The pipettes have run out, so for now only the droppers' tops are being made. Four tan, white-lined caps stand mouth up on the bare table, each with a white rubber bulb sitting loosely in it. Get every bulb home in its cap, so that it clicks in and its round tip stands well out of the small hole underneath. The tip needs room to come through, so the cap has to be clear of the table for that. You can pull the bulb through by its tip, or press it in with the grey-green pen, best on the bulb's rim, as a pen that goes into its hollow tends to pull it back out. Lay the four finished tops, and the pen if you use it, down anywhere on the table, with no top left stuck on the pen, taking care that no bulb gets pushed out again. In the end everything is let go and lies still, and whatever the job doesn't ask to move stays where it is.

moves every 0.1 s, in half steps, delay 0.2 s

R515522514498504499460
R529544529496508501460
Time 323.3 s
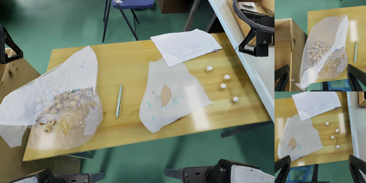C563 R569564310498588548600500504098 L421566304498588547600500506098

R529546529496508501460
R535552537496510501480
R538552544500510500489
R543556545500512500500
R546562550498512499500
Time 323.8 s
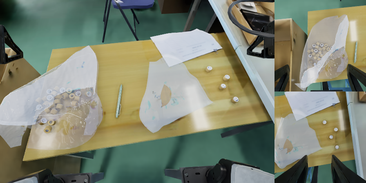C563 R573572314500589545600500499040 L421566304498588547600500506098

R546562552498512499500
R546560552500512500500
R546560550500514500500
R549560549500514500500
R547560548498516499500
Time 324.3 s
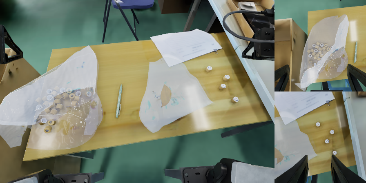C563 R582585322502591542600501492040 L421566304498588547600500506098

R549564549498516499500
R547566546498516499500
R548566544498516499500
R542572537498518499500
R535580532496518501500
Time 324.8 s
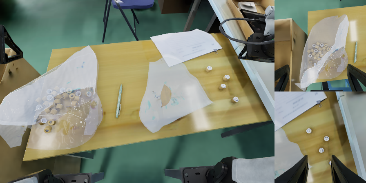C563 R590598331505592539599501484040 L421566304498588547600500506098

R527582524496518501500
R520578516496516501500
R514566508498516499500
R511554505500514500500
R509546507500512500500
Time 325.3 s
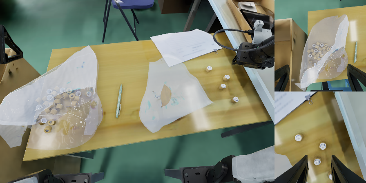C563 R595613336508593535597501476040 L421566304498588547600500506098

R507538506500510500500
R505534504498508499500
R504530501
R502530499
R501530496
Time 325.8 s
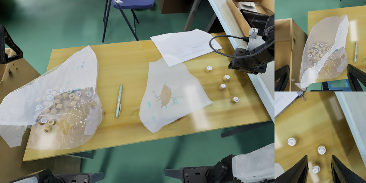C563 R596620336510593535596500471040 L421566304498588547600500506098

R501532496
R501530496
R501526496
R501520496
R501514496
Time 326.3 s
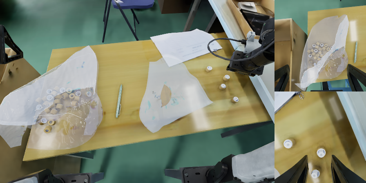C563 R597624337511593535595500470040 L421566304498588547600500506098

R501512496
R500514494
R500514494
R500512494
R499508496
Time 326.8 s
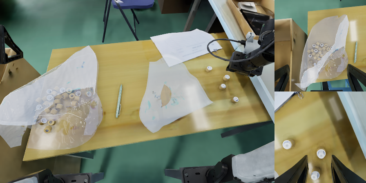C563 R597624337511593535595500470040 L421566304498588547600500506098

R499504496
hold
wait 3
R503518497
R505532495
R507534496
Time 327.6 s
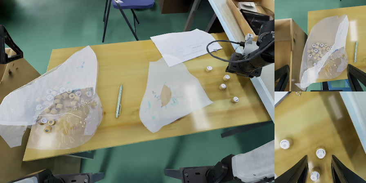C563 R597626336511594534595500469040 L421566304498588547600500506098

R505530504
R508522508
R507518510507498498500
R508516508
R508512508
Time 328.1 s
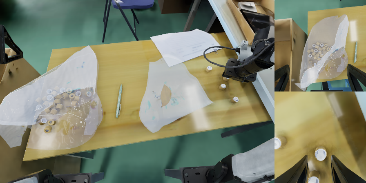C563 R596633334510594532595500468040 L421566304498588547600500506098

R507510510
R506512510
R504516507
R503512505
R503506505
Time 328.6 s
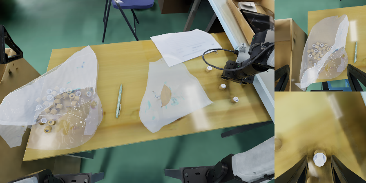C563 R597636335511594533595500468040 L421566304498588547600500506098

R504500507
R504498507
R503498505
R503500505
hold
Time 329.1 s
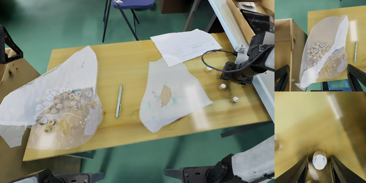C563 R597637335511594533595500468040 L421566304498588547600500506098

hold
hold
hold
hold
R500498500500500500461 L516508500503506497460
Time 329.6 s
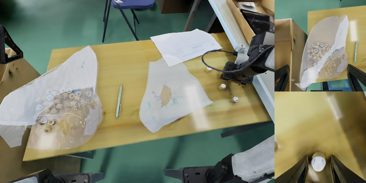C563 R598637335511594534595499469040 L421566304498588547600500506098

R500498500500500500461 L534514503508514494460
R500498500500500500480 L555522505513522489460
R500498500500500500480 L569516507520526487460
R500472500501496502480 L574510510525530486469
R499444502503490503490 L577508515527530485488
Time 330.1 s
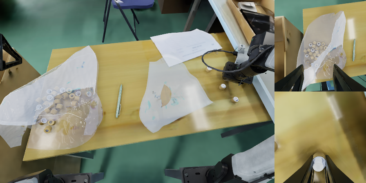C563 R598637335511593534595499469021 L425571303503589546600497500041

R498418501508476508490 L576510517528530483500
R496396507516464511490 L576510517528530483500
R482390503522456512490 L576508517528530483500
R467398499523450515490 L576506519528532483500
R440422492522444517490 L576508519528532481500
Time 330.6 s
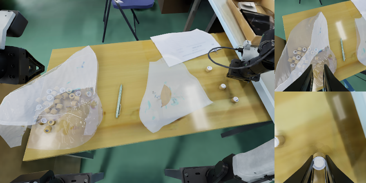C563 R599630335504593536598504478021 L439577303519583553598490482020

R425438485522442517490 L576510519528530481500
R412450482522442517490 L576510517528532481500
R403460475524444519490 L576506517528532481500
R398466472522444519490 L574506517529532479500
R397468469524446519490 L576506517531532479500
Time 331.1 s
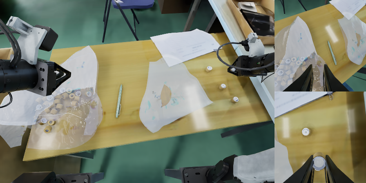C563 R591620333484588545599513509021 L452584304536575556592484463020

R394464472524444519490 L575508515531532479500
R392464472526444520490 L575504515531532479500
R393462474526444520490 L573504514531532479500
R394464470523444521490 L573504514531532479500
R395464469523444521490 L573506514531532478500
